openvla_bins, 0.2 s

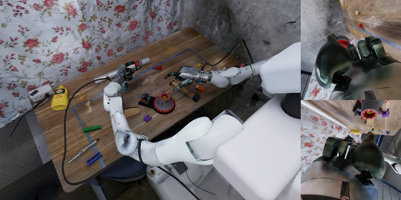R 119 -95 1065, -80 55 24, 60 73 32, 75, tips 34 -115 246, 36 -207 247, 37 -138 147, 59 -137 142, 72 -143 123. L -69 -208 1116, 90 -28 32, -42 -39 82, 56, tips -38 140 233, -37 210 231, -9 153 138, 12 156 132, 27 165 118. Camera 1002, 0 -59 -81

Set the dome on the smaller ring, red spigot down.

125 93 123 93 121 124 209 128 128 128 128 128 128 128 128 128 128 128 128 128 128 128 140 121 113 139 158 100 34 128 128 128 128 128 128 128 128 128 128 128 128 128 128 128
